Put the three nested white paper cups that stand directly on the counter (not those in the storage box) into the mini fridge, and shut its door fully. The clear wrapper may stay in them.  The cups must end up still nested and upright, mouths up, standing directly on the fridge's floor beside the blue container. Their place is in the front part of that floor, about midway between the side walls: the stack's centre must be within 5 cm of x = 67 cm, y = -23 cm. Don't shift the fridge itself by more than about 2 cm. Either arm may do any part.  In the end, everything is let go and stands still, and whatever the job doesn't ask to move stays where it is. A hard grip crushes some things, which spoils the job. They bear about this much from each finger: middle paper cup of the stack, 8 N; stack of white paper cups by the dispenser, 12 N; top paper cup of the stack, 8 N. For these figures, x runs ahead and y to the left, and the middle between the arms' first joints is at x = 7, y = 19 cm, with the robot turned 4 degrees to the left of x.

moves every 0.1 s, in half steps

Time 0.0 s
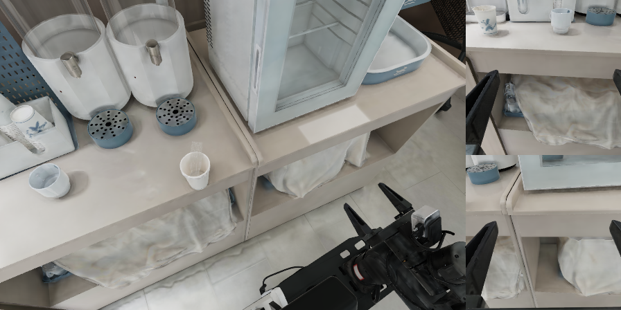C558 R574636309450499587586508550101 L429635228450499586586499550101

R498474504504500493500
R495452509509500484500
R493430512507500488500
R492428514
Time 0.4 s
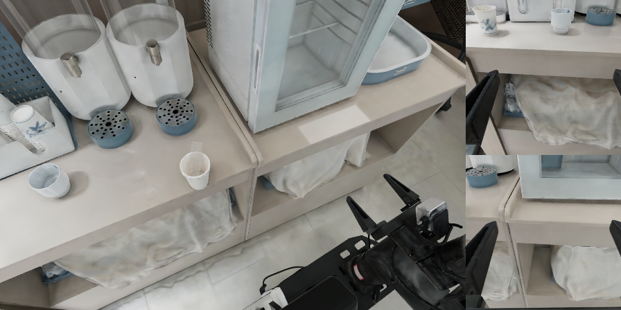C558 R573627311450500587587501550101 L429635228450499586586499550101

R487428523
R484432530
R471436553499500497460
R459436571501500498460
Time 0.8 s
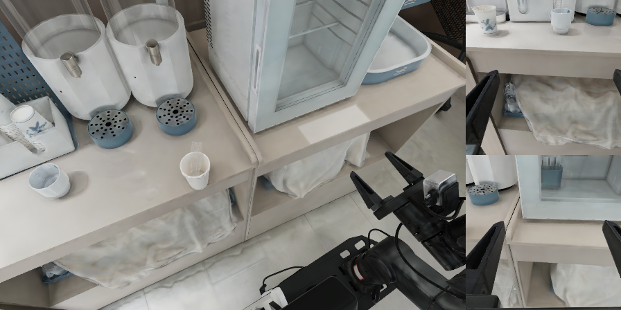C558 R569613318451498587587501549078 L429635228450499586586499550101

R453460570498500499460
R449484556496498498472
R443498546499500497484
R437506548499506497494
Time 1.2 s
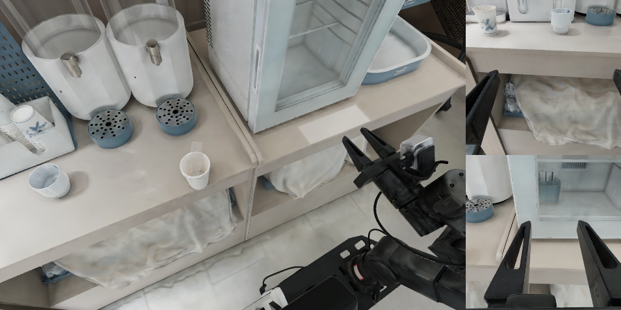C558 R561607330455497589589501545041 L429635228450499586586499550101

R432514545497506496500
R432514545497514496500
R436512545497522496500
R433510543497520496500
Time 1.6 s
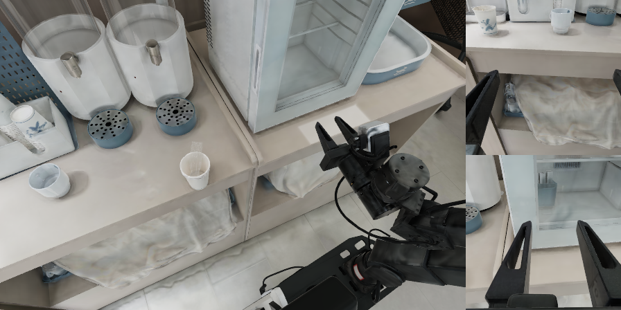C558 R550609339467499594594501533040 L429635228450499586586499550101

R435506544499524497500
R436502547501530498500
R432502545499532497500
R434502546498532499500
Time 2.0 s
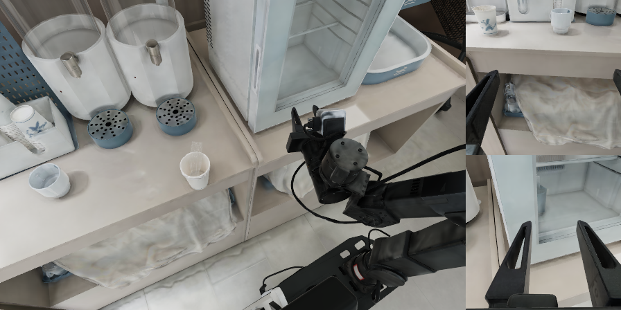C558 R539609349489500599599501511040 L429635228450499586586499550101

R434498546500534500500
R436498547501536498500
R455500528499520497500
R461500524499518497500
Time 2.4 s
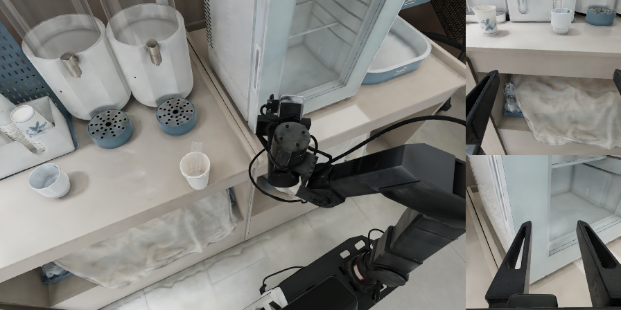C558 R530609356510500600600501490040 L429635228450499586586499550101

R469496524500524500500
R460498526500522500500
R471504516499512497500
R477500513499512497500
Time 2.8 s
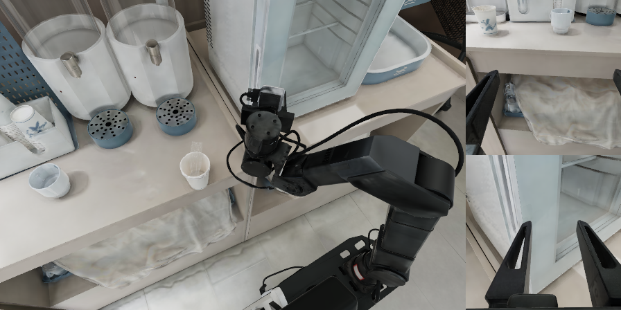C558 R525608361523500597597502477040 L429635228450499586586499550101

R482498513499512497500
R479500513499510497500
R484502512499510497500
R485500510499510497500
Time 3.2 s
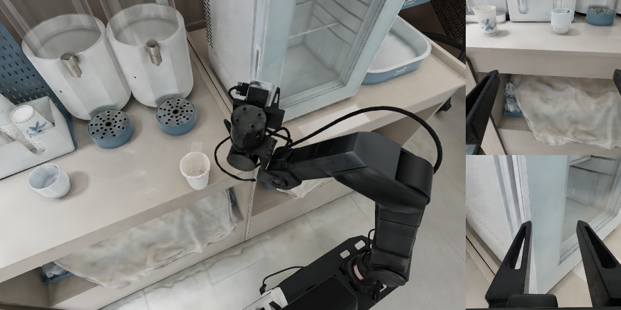C558 R522608363530500595595502470040 L429635228450499586586499550101

R488500509499510497500
R488502509498508499500
R489502508498506499500
R494500503
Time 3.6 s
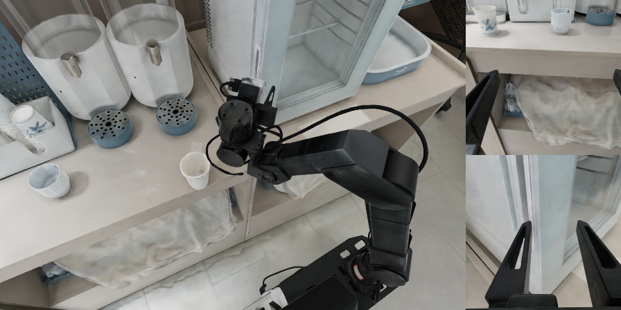C558 R519608364535500594594502465040 L429635228450499586586499550101

hold
hold
hold
R499502506
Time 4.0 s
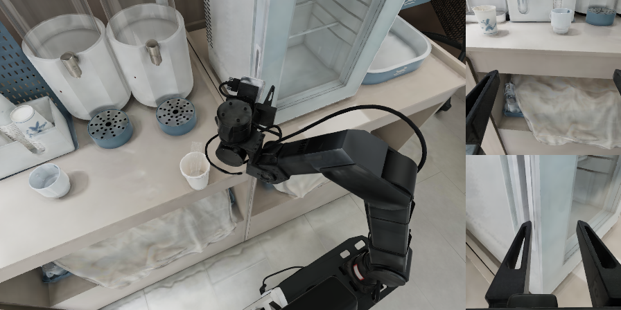C558 R519608364535500594594501465040 L429635228450499586586499550101

R499500513
R500500516
R502500517
R503500515
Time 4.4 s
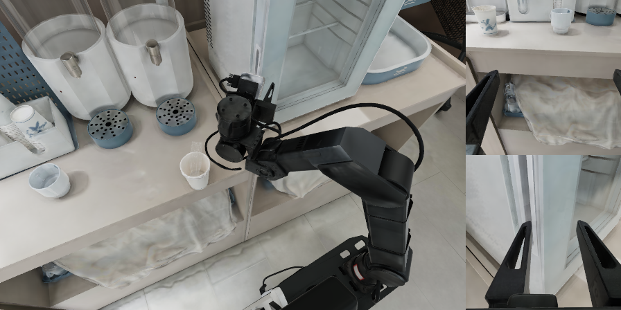C558 R519608367536500593593501464040 L429635228450499586586499550101

R506500515
R506500515
R506500515
R504500514
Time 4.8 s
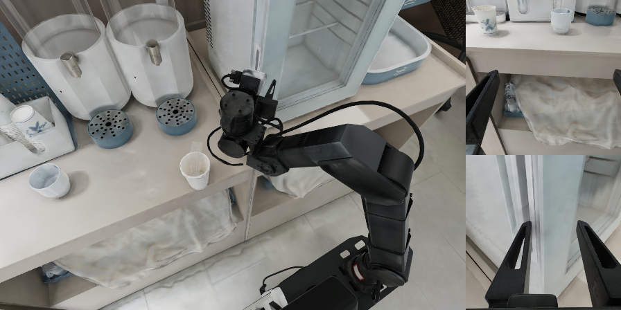C558 R521608369536500593593501464040 L429635228450499586586499550101

R504500514
R505500516
R506500515
R506500515
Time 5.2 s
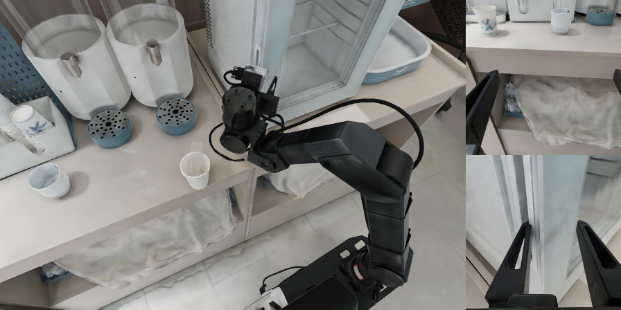C558 R521608372536500593593501464040 L429635228450499586586499550101

R506500515
R506500515
R506500515
R506500515
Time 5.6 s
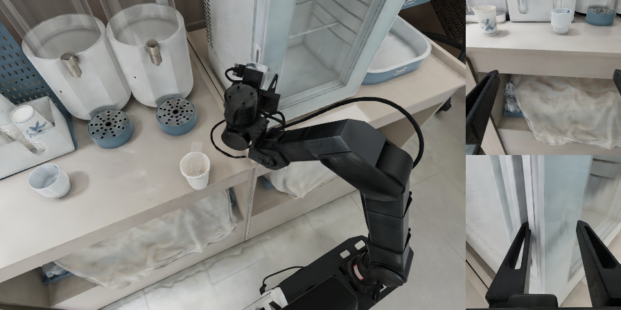C558 R522608373535500594594501465040 L429635228450499586586499550101

R506502517
R500500500
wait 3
R507500492
R512500482
R518502467
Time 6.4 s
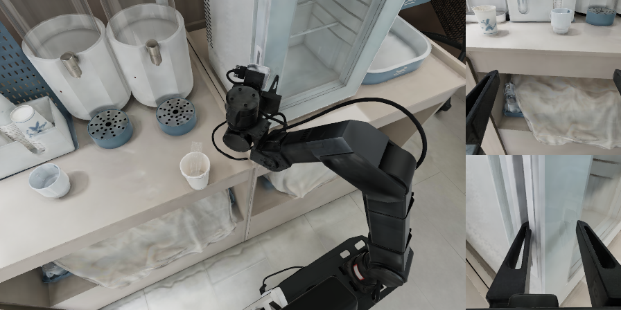C558 R523608372535500594594501465039 L429635228450499586586499550101

R526500457500498500500
R532500449
R534500446500496500500
R534500450500496500500
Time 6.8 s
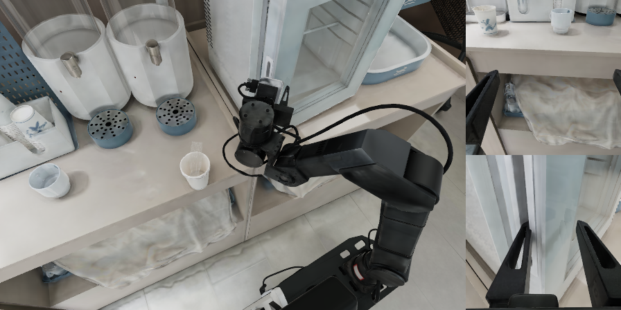C558 R528608363533500594594500467040 L429635228450499586586499550101

R532498454500494500500
R508498452500494500500
R484498446500494500500
R455500470500492500460
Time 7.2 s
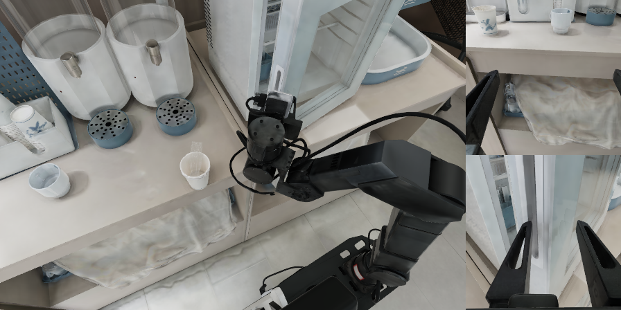C558 R529608354530500596596501470033 L429635228450499586586499550101

R442500498500492500460
R438502530500496500474
R445502543500498500495
R455502544
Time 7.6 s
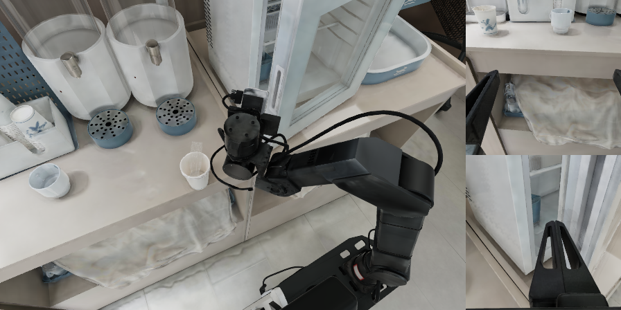C558 R518608359527500596596501473000 L429635228450499586586499550101

R466500536
R478498531
R489498528
R495498525
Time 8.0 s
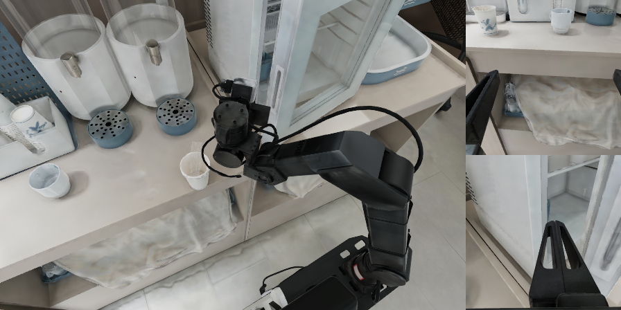C558 R514608365527500596596501473000 L429635228450499586586499550101

R496500520
R497500519
R498500517
R498500517
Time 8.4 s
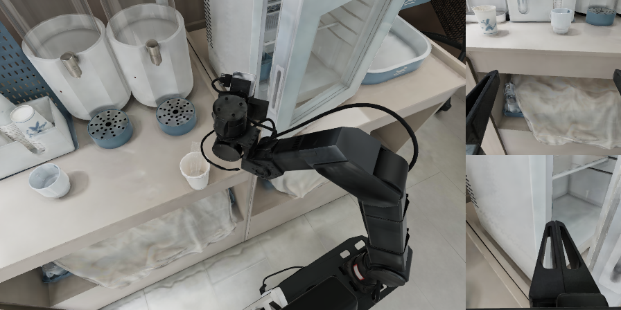C558 R514608368527500596596501473000 L429635228450499586586499550101

R496500516
R496502511
R497502505
hold
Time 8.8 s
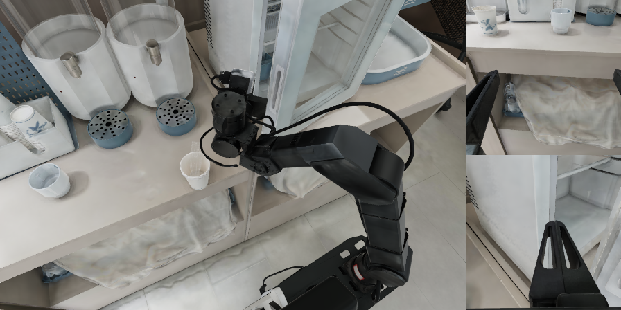C558 R513608370527500596596501473000 L429635228450499586586499550101

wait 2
R523500513500508500500
R547500523500516500500
R556498515500514500500
R551498498500510500500
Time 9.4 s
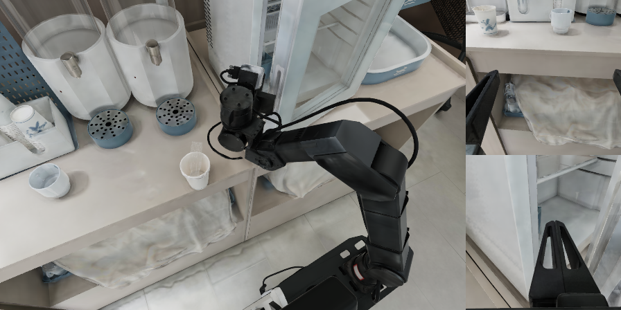C558 R521609373534500594594500466000 L429635228450499586586499550101

R551494469502504501514
R553496449502498501507
R558498440
R560496441499496502515
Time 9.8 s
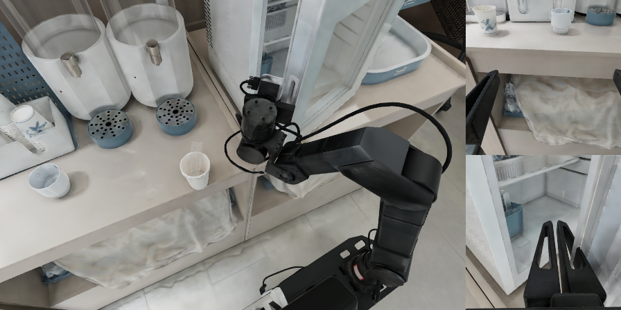C558 R530608365533500594594500467008 L429635228450499586586499550101

R555498441499494502519
R558496440500496500512
R559498443502496501533
R558498445502492501532
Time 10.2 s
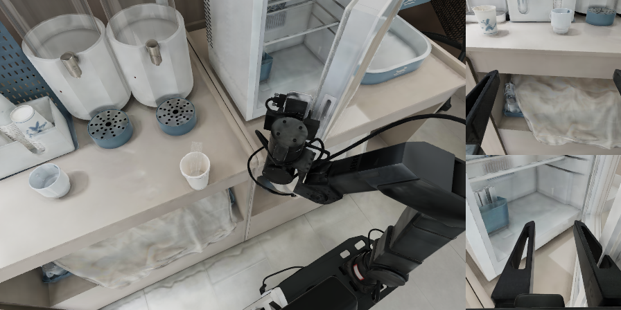C558 R540608354529500596596500471043 L429635228450499586586499550101

R561498447501492503520
R565498452501492503534
R566500454500492500531
R569500458500492500519
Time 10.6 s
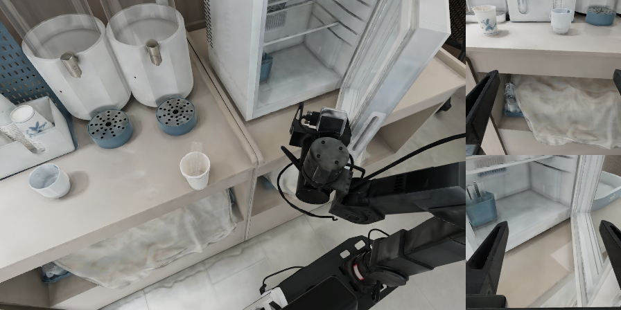C558 R552608345524500597597500476083 L429635228450499586586499550101

R570498463500494500517
R572500469500496500514
R575500471501498503508
R577500476
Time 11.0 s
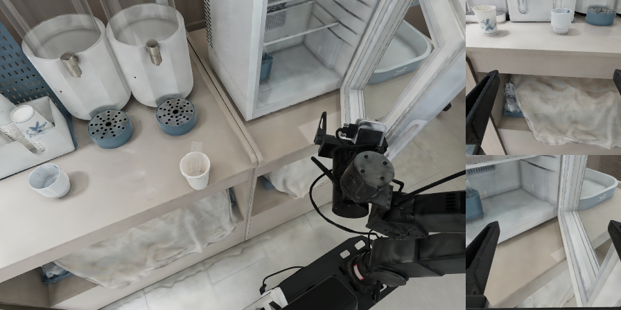C558 R565608340520500598598500480098 L429635228450499586586499550101

R580500483
R576500487
R551500489
R542500494
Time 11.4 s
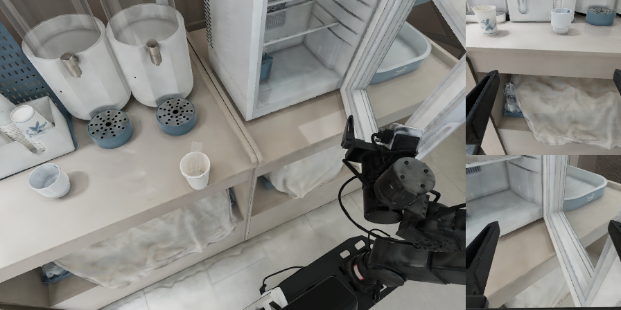C558 R576608337520500598598501480098 L429635228450499586586499550101

R538500498501502498500
R542500498
R539500496
R530500496
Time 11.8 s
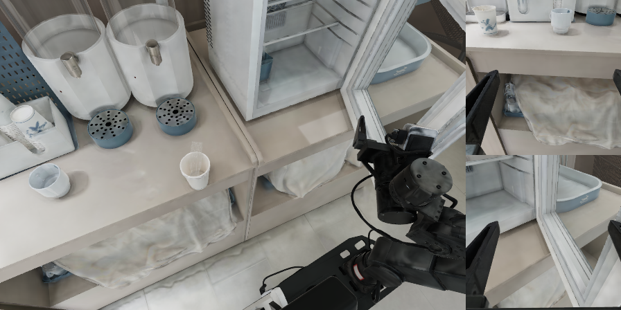C558 R582608337521499598598500479098 L429635228450499586586499550101

R523500496
R520500497499504502500
R520500497
R519498499
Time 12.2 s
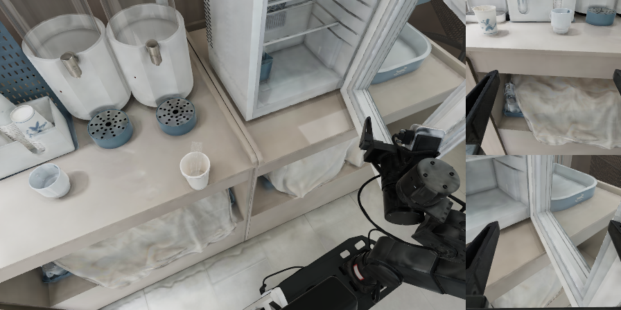C558 R586608337522500598598499478098 L429635228450499586586499550101

R519498499
R513498498
R508498498
hold
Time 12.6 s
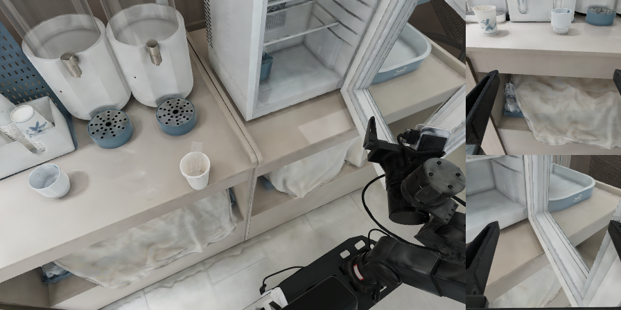C558 R587608337522500597597499478098 L429635228450499586586499550101

hold
hold
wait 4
R495500502
R476500510500494500500
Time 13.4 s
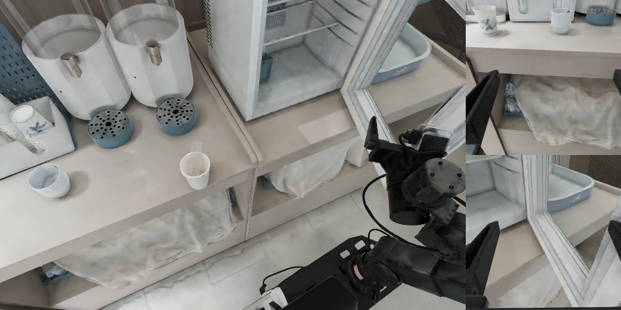C558 R587608337523500597597501477098 L429635228450499586586499550101

R451500519498488499500
R421506527496480500500
R397510530496474500500
R375516527496470500500
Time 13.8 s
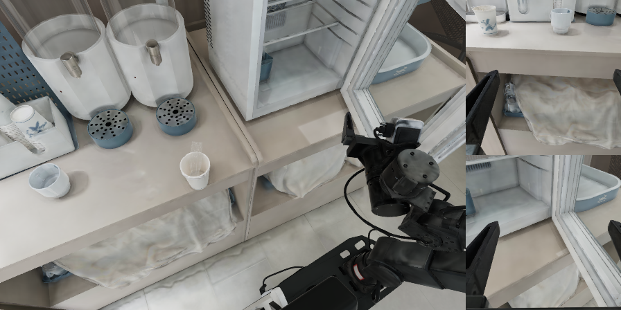C558 R573609342510502599599501490098 L429635228450499586586499550101

R354524520494464499500
R336534508495462497500
R326544493495460497500
R320560474493460496500
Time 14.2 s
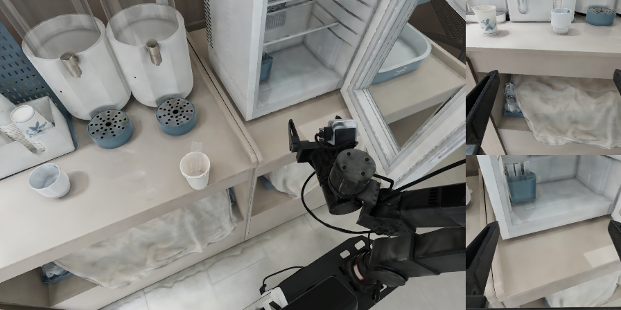C558 R542615343486505599599501514098 L429635228450499586586499550101

R324568456493460496500
R331578439493460496500
R344582426493462496500
R364586416494464494500
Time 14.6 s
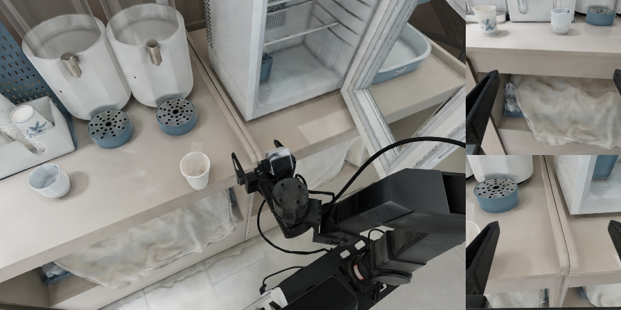C558 R512629332462510592592501538098 L429635228450499586586499550101

R383584413496466495500
R405578416497470496500
R427568426497476496500
R449552440497482496500
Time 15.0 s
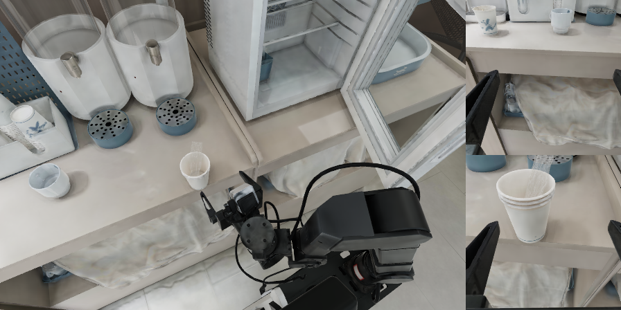C558 R495643318447513584584500554098 L429635228450499586586499550101

R469532460498488499500
R486514481
R495504493
R497500496
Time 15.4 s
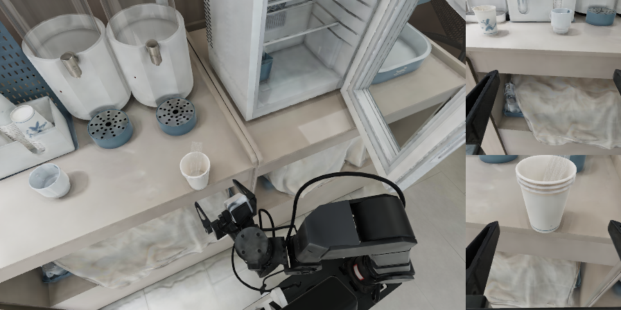C558 R492645314444514582583501556098 L429635228450499586586499550101

R497500496
R497502496
R499502497
R499502497
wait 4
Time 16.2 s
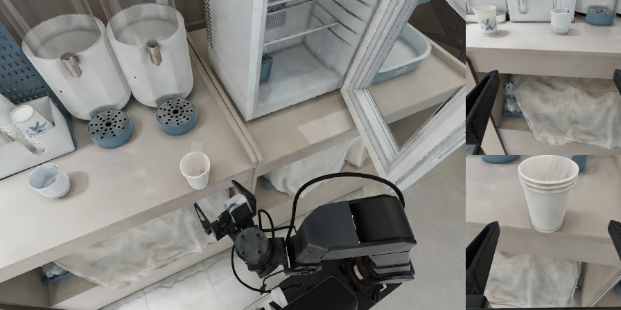C558 R492645314444513581582501557098 L429635228450499586586499550101

R486514522501500498490
R471530544501502498490
R471536553501504498494
R469526556
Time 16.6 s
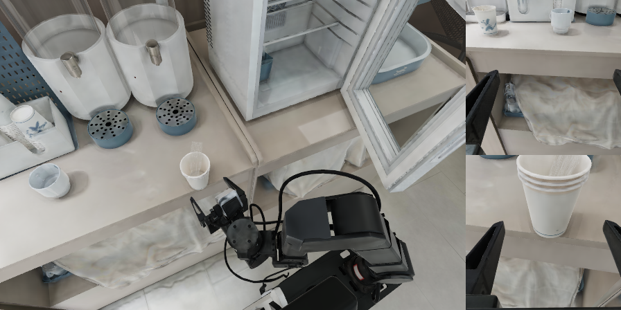C558 R487650320443514581582500558089 L429635228450499586586499550101

R465516559
R464510565
R464510562
R472508551
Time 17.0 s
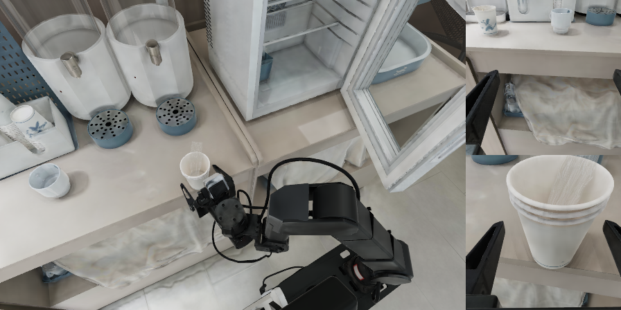C558 R480653330443513581582500558089 L429635228450499586586499550101

R478506540
R489502524500502500482
R498500512500502500482
R500500504500502500482
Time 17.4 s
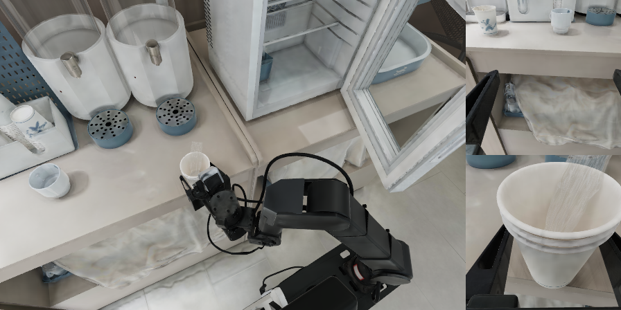C558 R478653334443513581582501557070 L429635228450499586586499550101

R500500504500500500491
R503502504499500497495
R503500504
hold
